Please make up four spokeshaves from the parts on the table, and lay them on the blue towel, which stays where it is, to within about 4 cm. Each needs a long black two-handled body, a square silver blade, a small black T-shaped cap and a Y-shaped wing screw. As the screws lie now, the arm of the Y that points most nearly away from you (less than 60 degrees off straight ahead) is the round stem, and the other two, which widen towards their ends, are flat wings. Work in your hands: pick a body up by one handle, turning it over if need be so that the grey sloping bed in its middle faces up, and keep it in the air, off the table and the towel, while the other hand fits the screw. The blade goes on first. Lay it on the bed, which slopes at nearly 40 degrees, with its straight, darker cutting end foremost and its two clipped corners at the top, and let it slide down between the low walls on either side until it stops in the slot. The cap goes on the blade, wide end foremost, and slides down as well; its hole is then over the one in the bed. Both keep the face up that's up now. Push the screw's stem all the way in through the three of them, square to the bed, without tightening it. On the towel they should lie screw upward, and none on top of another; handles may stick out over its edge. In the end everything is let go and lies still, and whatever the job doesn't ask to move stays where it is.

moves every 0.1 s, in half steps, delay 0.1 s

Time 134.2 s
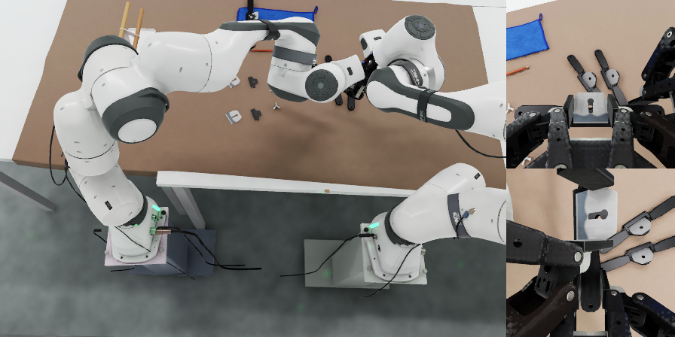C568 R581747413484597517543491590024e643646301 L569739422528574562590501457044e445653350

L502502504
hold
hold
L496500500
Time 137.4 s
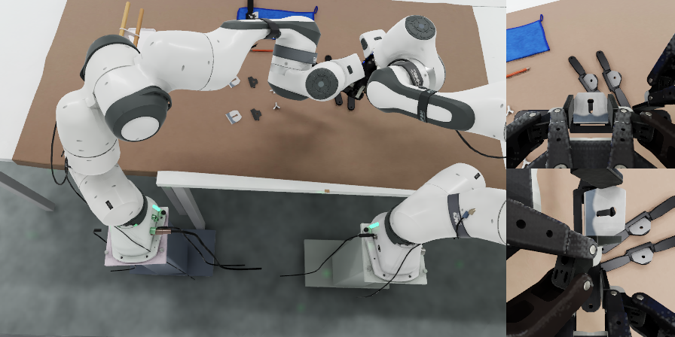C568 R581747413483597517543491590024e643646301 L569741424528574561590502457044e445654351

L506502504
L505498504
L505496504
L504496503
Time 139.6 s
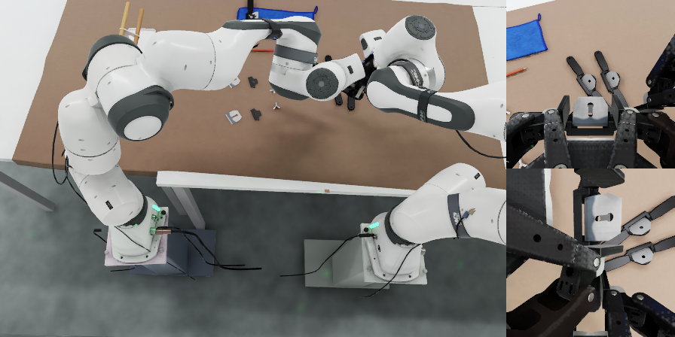C568 R581747413483597517543491590024e643646301 L570741424529574561590501457053e446654351

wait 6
L490486489
L481472480
L447452475501502502500
L412434473501504506500
L384438479499506512500
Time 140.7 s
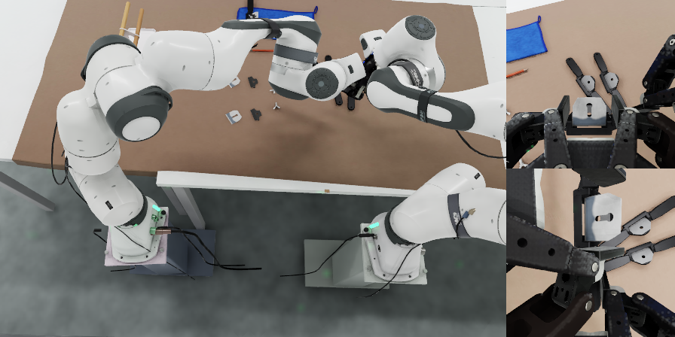C568 R581747413483597517543491590024e643646301 L569737424530573562590501456053e443653349

L363448487498506514500
L360462493497508517500
L362480498496508518500
L368492500496510518500
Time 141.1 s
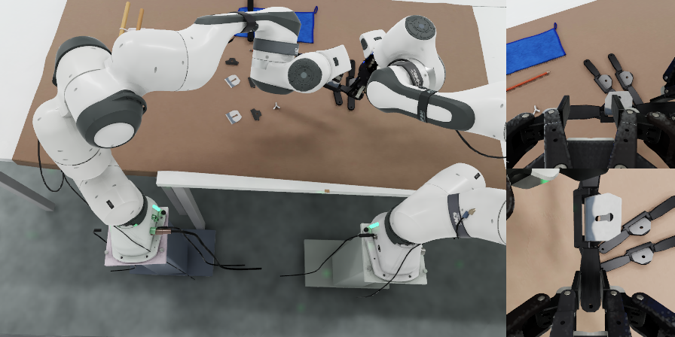C568 R581747413483597517543491590024e643646301 L553730425526574563589508454053e433648344

L374500504495512516500
L380510503495514516500
L383520504495514516500
L387526504495514516500
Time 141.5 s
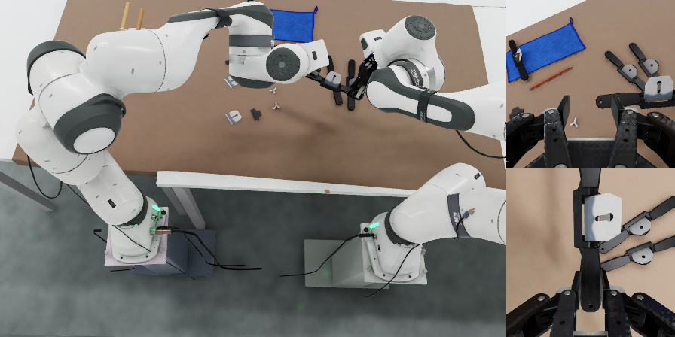C568 R581747413483597517543491590024e643646301 L540730429522575562586515451053e426645340

L394538503495514516500
L400548502497514515500
L405554499497514515500
L412562500497514515500
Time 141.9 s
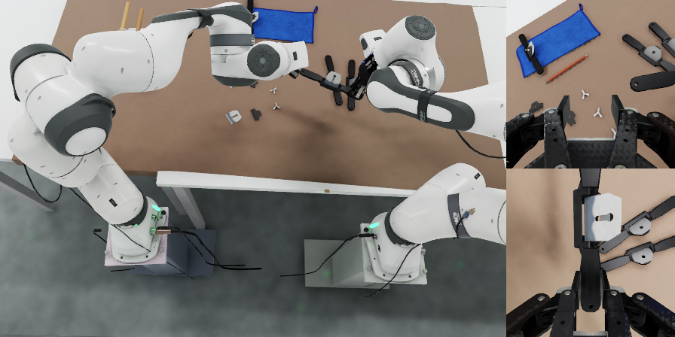C568 R581747413483597517543491590024e643646301 L526737432518578560582522447053e422644338

L418564502499516516500
L422566502501516515500
L427568502501516515500
L430572504500514513500
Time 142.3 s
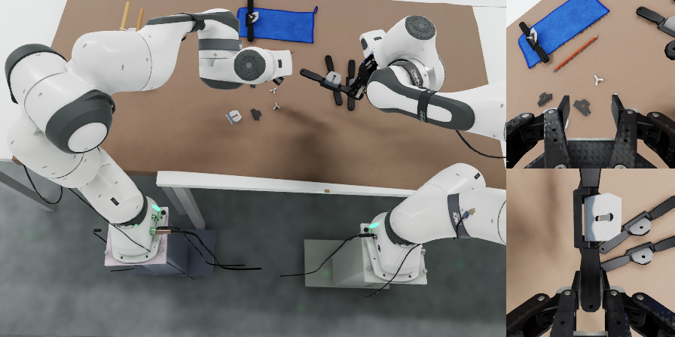C568 R581747413483597517543491590024e643646301 L516747434514579559577529443053e421644339

L436574506500514513500
L454558503497510508500
L462554501496508506500
L469548500497506504500
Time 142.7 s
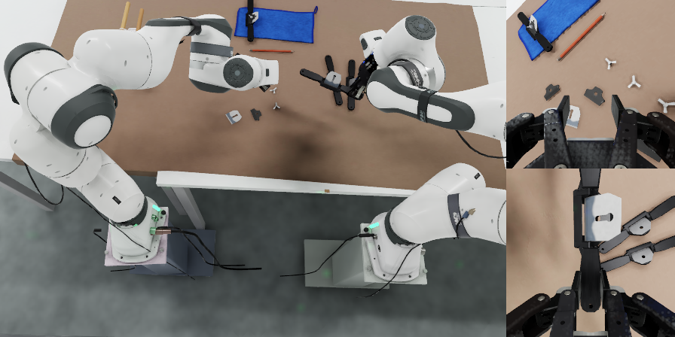C568 R581747413483597517543491590024e643646301 L506757436511580559571535439053e421645341

L469546500497506504500
L470544499497506504500
L472538498
L480528497
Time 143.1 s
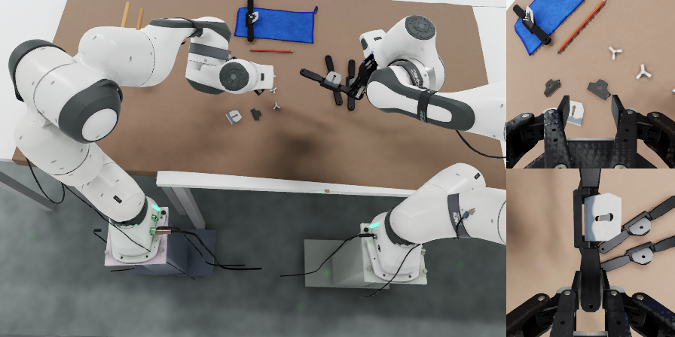C568 R581747413483597517543491590024e643646301 L503763437510580559568538437053e422645343

L482524496
L484520495497502499500
L484520495
L484522495497504499500
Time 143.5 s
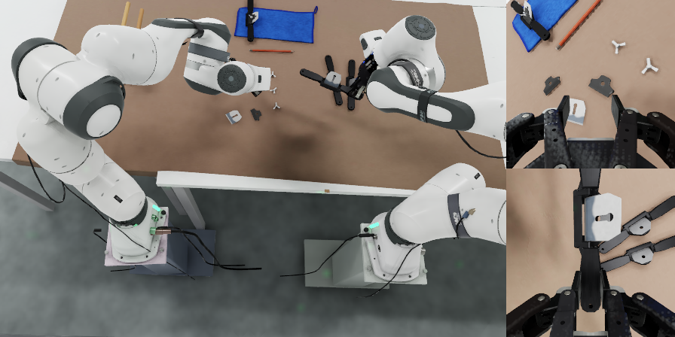C568 R581747413483597517543491590024e643646301 L501765438509580559568539437053e423646345

L483524493
L483520493
L487516493
L491510491
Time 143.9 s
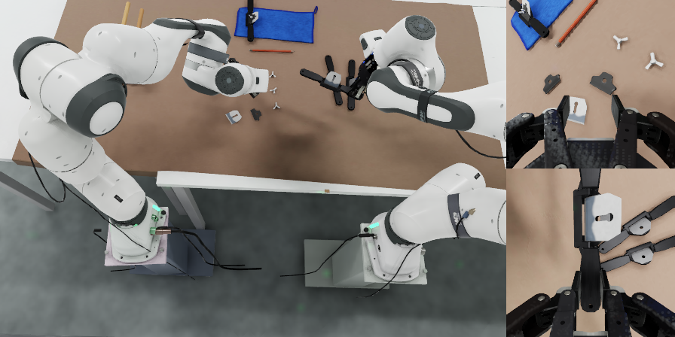C568 R581747413483597517543491590024e643646301 L500767438509580559567539437053e424646346

L493508490
L493506490
L493506490
L494504492
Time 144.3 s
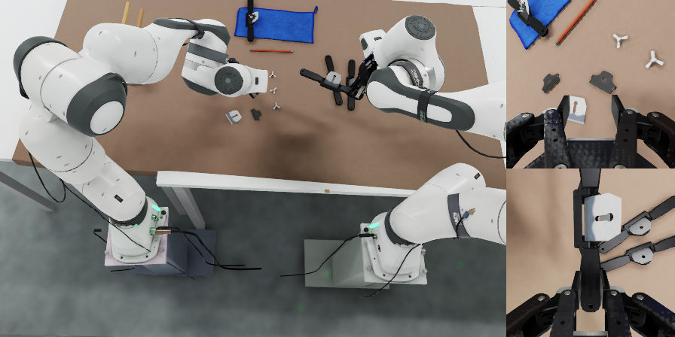C568 R581747413483597517543491590024e643646301 L499768438510581558567538436053e424646346

L495502494
L498498496
L501496497
L501496497
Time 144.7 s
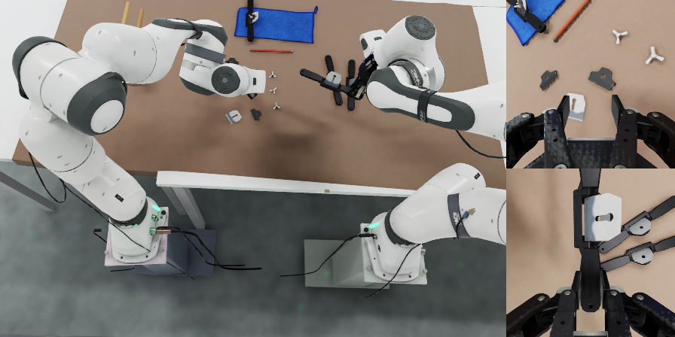C568 R581747413483597517543491590024e643646301 L499769438511581558567537436053e423646346

L501496497
L500496500
L498496501
L496496502
L498496501
L498496501
L498496501
L498496501
L498496501
L498496501
hold
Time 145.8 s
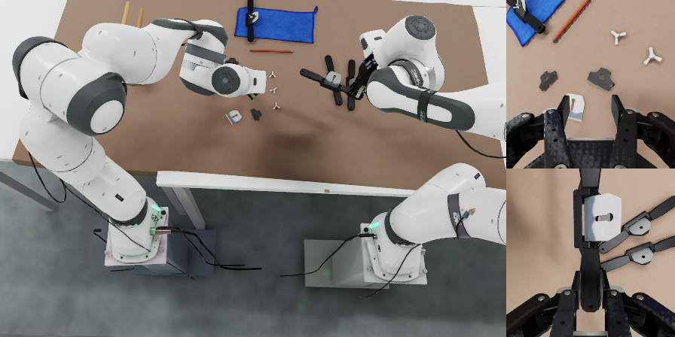C568 R581747413483597517543491590024e643646301 L499769437511581558567537435053e423646346

hold
hold
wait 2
R500498500501500502490 L507502505490508507500
R500498500503500505490 L515502512479516511500
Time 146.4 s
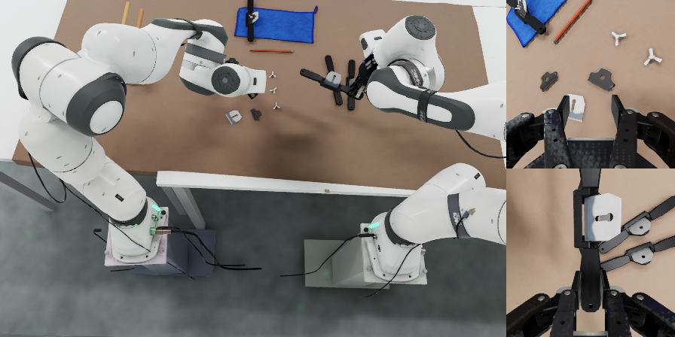C568 R581747413483597517543491590024e643646301 L499768438511581557566537435053e423646346

L523504518467522515500
L530504523463526515500
L534508527461530516500
L540514526459532516500
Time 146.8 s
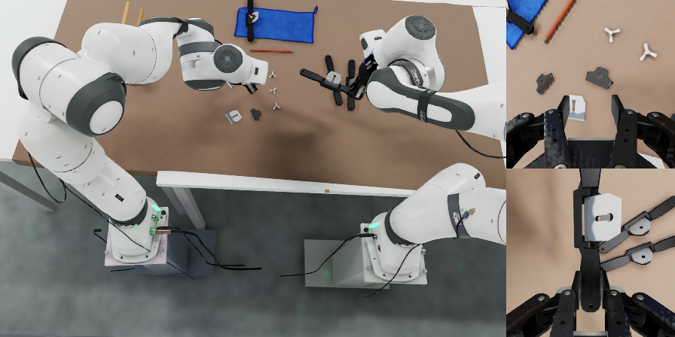C568 R581747413483597517543491590024e643646301 L499767439510589545558531425053e424646346

L546520528459532516500
L551526530458532515500
R499500494 L553532534457530513500
R498500492 L554538535456530511500
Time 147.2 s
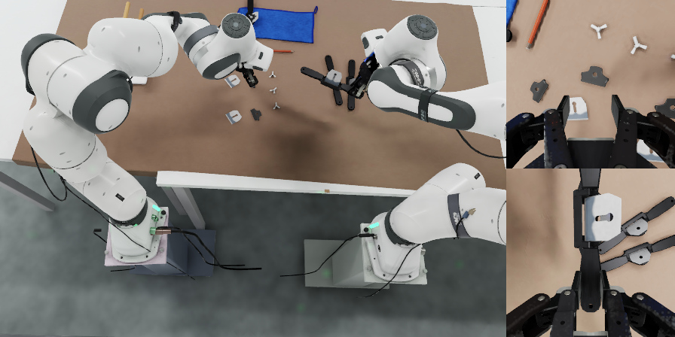C568 R582746414483597518544491590024e643646300 L501766440505596526543521412053e426647349

R498502492 L553548534458528510500
R497502495 L555556533458528510500
R498502496 L551566526469520505500
L548568520479512497500
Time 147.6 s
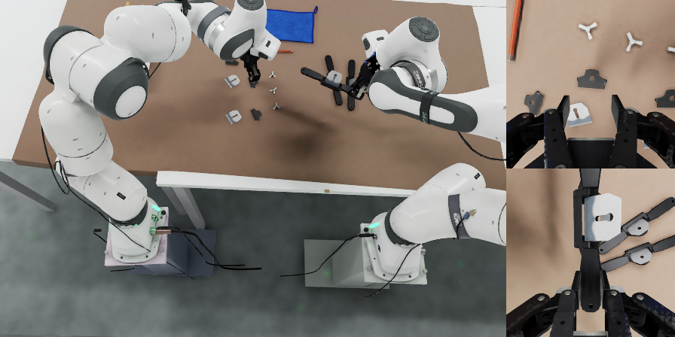C568 R582746413482597519543491590024e644647299 L504769444498600508530508405053e432651358

L542566512486506494500
L534552505487504493500
L530542505491504491500
L530538507493504490500
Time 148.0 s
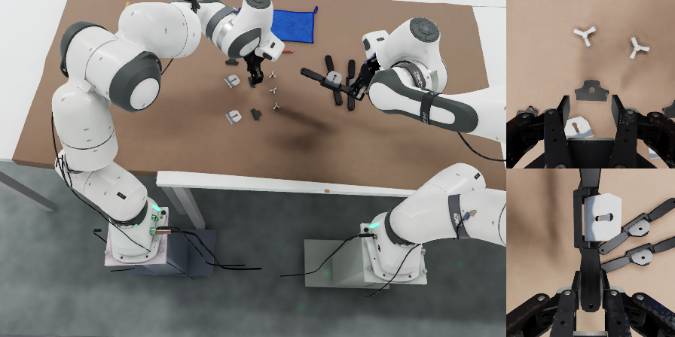C568 R581746413481596518543491590024e644647299 L506775445496600503528504404053e436655364

L530538507493504490500
L530542507493504490500
L530544507493504490500
L530544507493504490500
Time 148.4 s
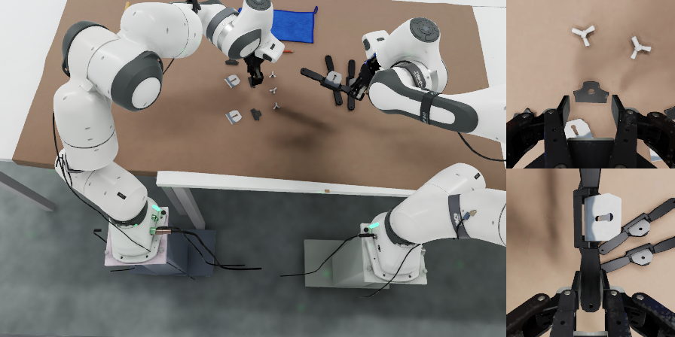C568 R581746413481596518543491590024e644647299 L506777445496600503528504404053e436656365

L529540508495504489500
L529534508495502489500
L529530508495502491500
L528526506495502491500
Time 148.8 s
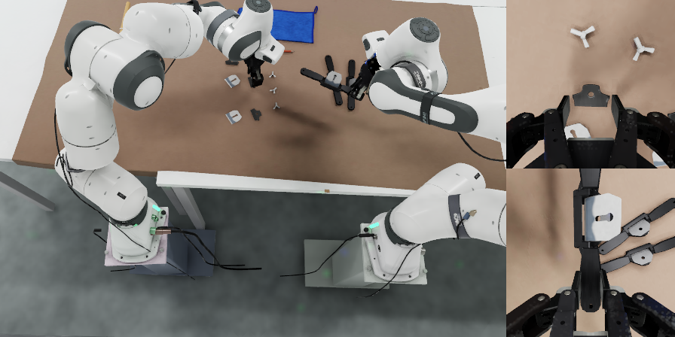C568 R581746413481596518543491590024e644647299 L506779445496600502528503404053e437656366

L528526506495502491500
L528526506495502491500
L525524505494502492500
L519518506495502496500
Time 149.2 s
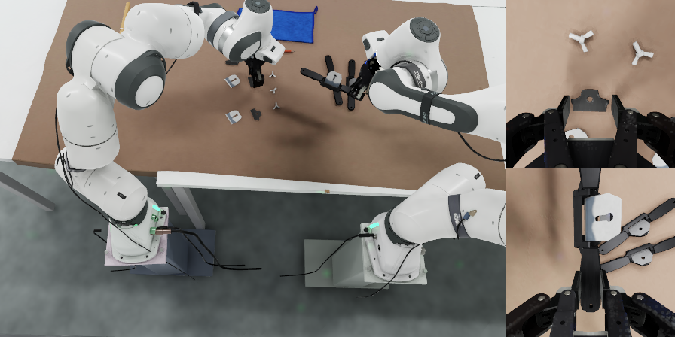C568 R581746413481596518543491590024e644647299 L507780445498600502527502404053e438657367

L513510507
L507502505
L500498500
L498498496
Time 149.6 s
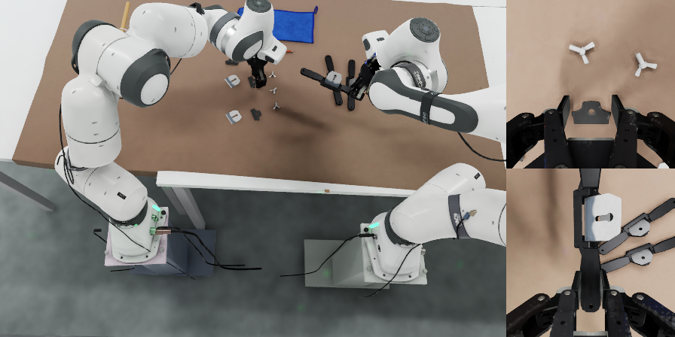C568 R581746413481596518543491590024e644647299 L510782446500600500527500404053e439659369

L495498496
L495498496
L495498496
L495498496
L495498496
L495498496
L495498496
L495498496
L495498496
L495498496
L495498496
L495498496
L495498496
L495498496500500500460
L495498496500500500460
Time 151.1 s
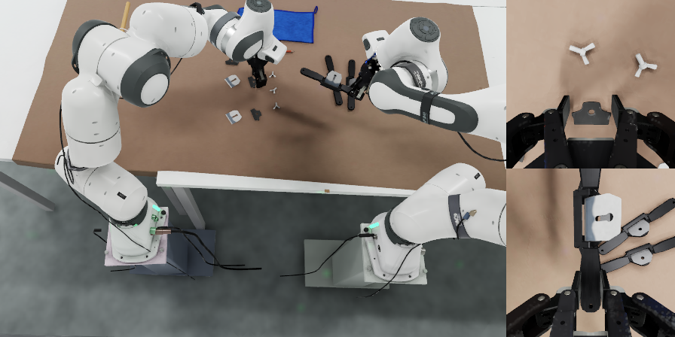C568 R581746413481596518543491590024e644647299 L510782446500600500527500404052e439659369

L495498496500500500460
L497502495500500500464
L500504496500500500477
L501504497500500500477
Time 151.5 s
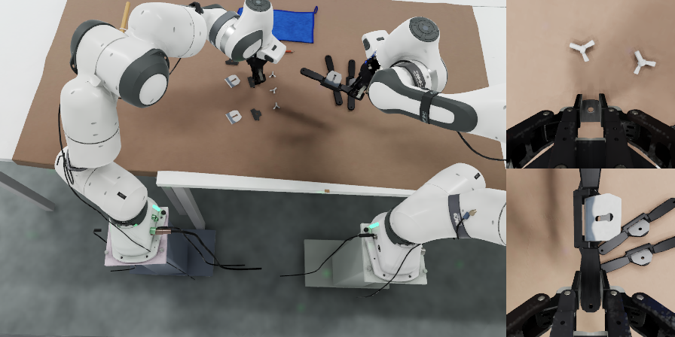C568 R581746413481596518543491590024e644647300 L509782446500600500527500404023e439658368

L501504497500500500477
L501504497
L502504499
L502504499
L502504499
L502504499
L502504499
L502504499
L502504499
L502504499
L502504499
L502504499
L502504499
L502484499
L502462499
L502422499505492493490
L502382504513482486490
L504350503520472481490
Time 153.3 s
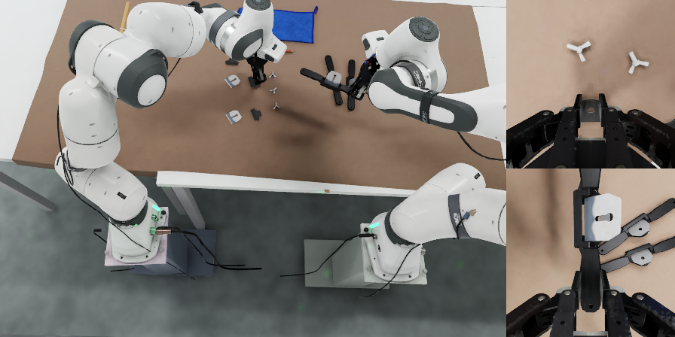C568 R581746413481597518543491590024e644647300 L510777445502600501528500404023e436656365

L504334500524464477490
L519340488527460473490
L531352482527458470490
L550374470527458470490
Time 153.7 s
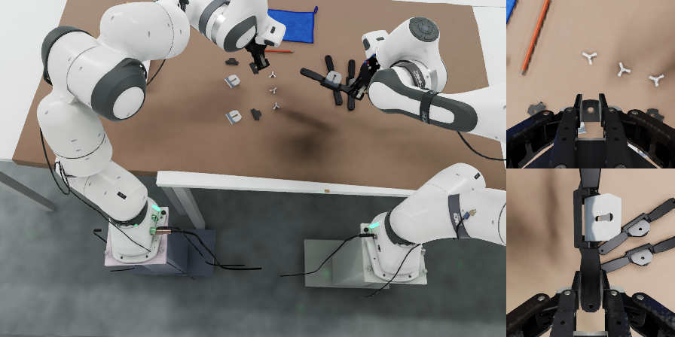C568 R581746413481597518543491590024e644647300 L512754444513598513545506411023e429649353

L562388464527458470490
L577404458527458470490
L582412458530458471490
L583424460529462474490
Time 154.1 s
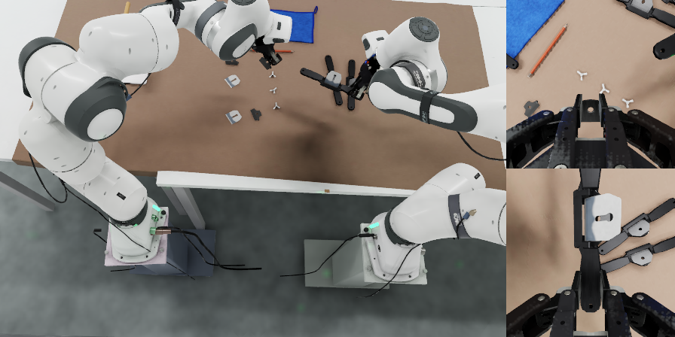C568 R581746413481597518543491590024e644647300 L521742438522594526562507422023e425646344

L581432461528464475490
L569442472523472479490
L571452473522472477490
L575456471522472477490
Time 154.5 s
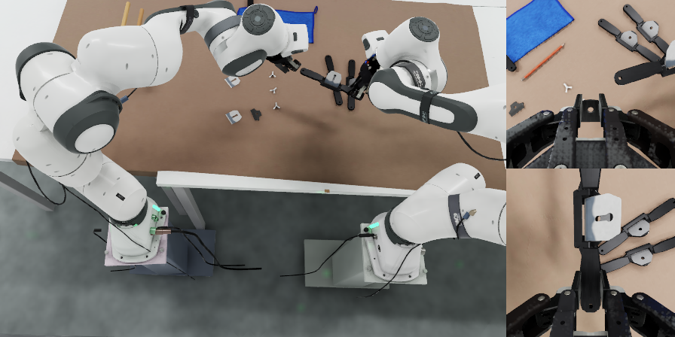C568 R581746413481597518543491590024e644647300 L532735430526588539575508434023e424645339

L577460470522474477490
L586470470520476478490
L596480476520476478490
L606486479519476477490
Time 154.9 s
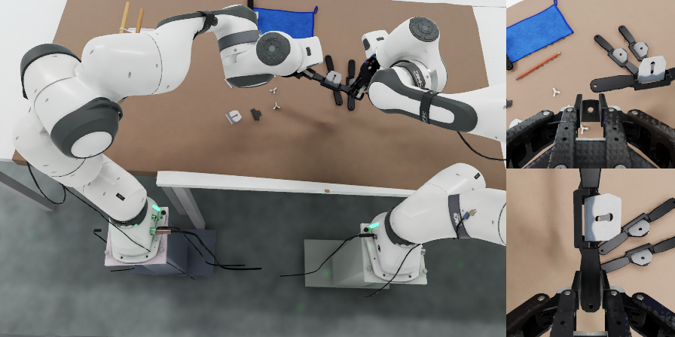C568 R581746413481596518543491590024e644647300 L542732422527581553584507447023e426645338

L589488495513482482490
L592498509509486487490
L591504521508488489490
L593506524511490490490
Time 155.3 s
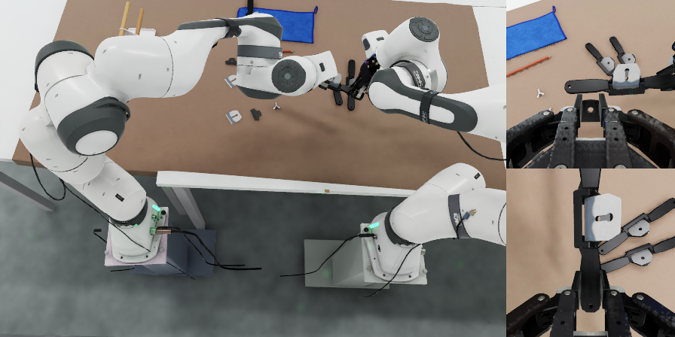C568 R581746413481596518543491590024e644647300 L550734418528577558588504453023e429646341

L591506523509490491490
L582504523507492492490
L572500526507494492490
L562494529508496494490
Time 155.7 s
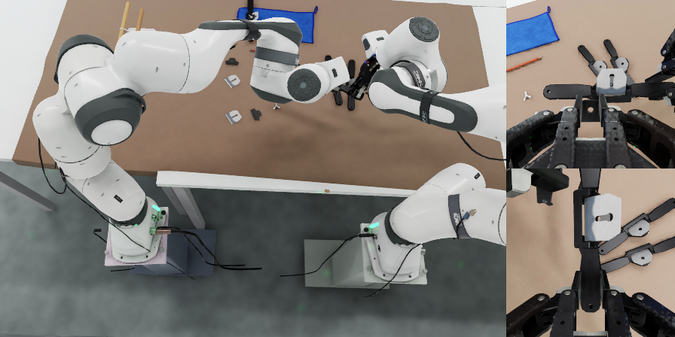C568 R581746413481596518543491590024e644647300 L558738418527576559589503455023e435649346

L556492530508496494490
L550488528508496494490
L548488527508496494490
L547490526508496494490
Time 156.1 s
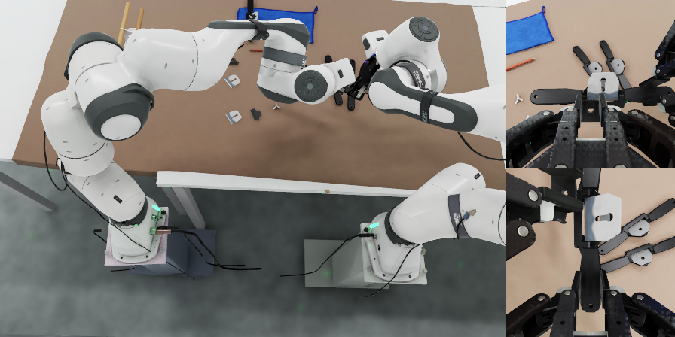C568 R581746413481596518543491590024e644647300 L562740419528576559589502455023e438651350

L547490526508496494490
L545490526508496494490
L540486526506496495490
L535484525508496494490
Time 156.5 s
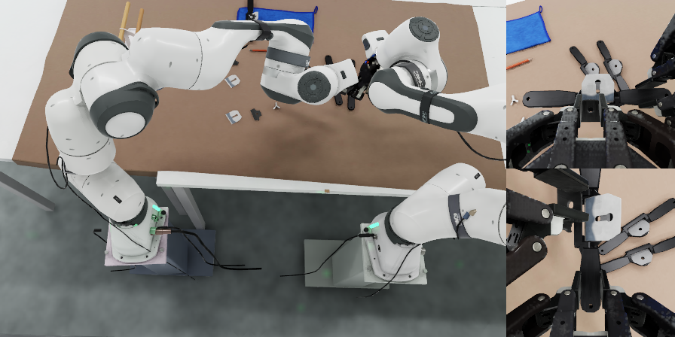C568 R581746413481596518543491590024e644647300 L564741419528576559589502455023e440652351

L532482524508496494490
L530480523509496495490
L530480523509496495490
L529484521506496495490
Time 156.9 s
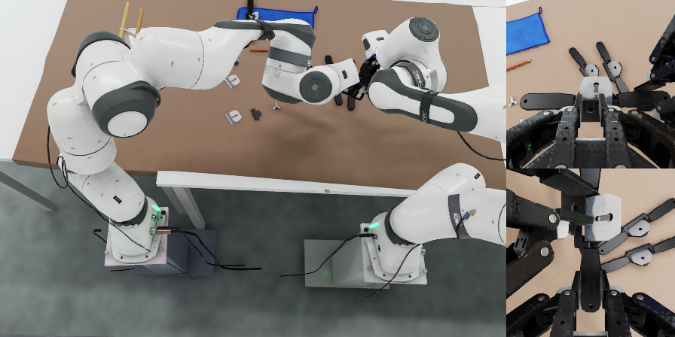C568 R581746413481596518543491590024e644647300 L565741419528575560590502455023e441652352

L523488518504498495490
L513494512
L504496507
L498496501
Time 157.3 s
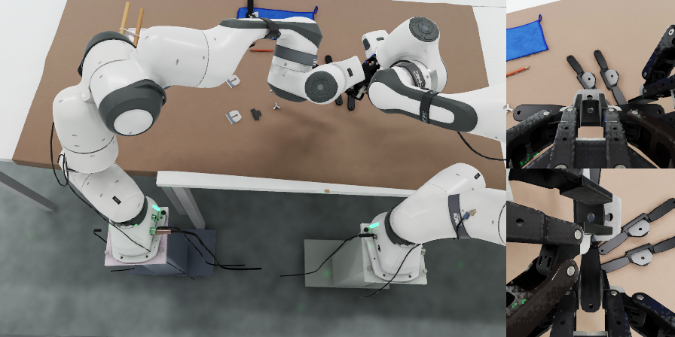C568 R581746413481596518543491590024e644647300 L569739422529573562590501457023e443654353

L495496498
L495496498
L495496498
L495496498
L495496498
L495496498
L495496498
L495496498
L495496498
L495496498
L495498498
L495500498
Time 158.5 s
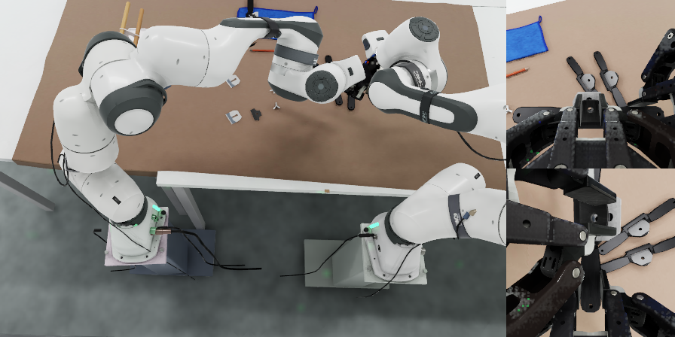C568 R581746413481596518543491590024e644647300 L569739422529573562590501457023e443654353

L495502498
L495502498
L496502497
hold
